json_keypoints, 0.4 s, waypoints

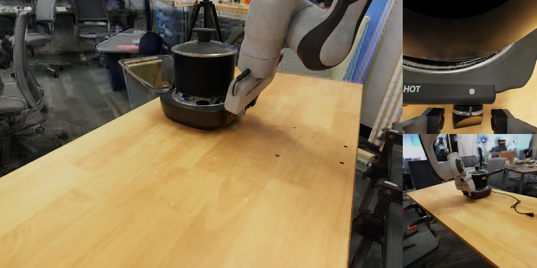R 550 -17 51, 20 -16 -97, -1 -99 16, 45. Camera 267 598 323, 50 -72 -47, -82 -57 1
{"arm": {"points": [526.1, 1.5, 166.7, 549.9, 14.7, 45.5, 549.2, -49.0, 55.5]}}

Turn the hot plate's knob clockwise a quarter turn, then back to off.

{"arm": {"points": [526.3, 1.1, 166.7, 550.3, 6.9, 46.7, 549.7, -42.3, 54.5]}}
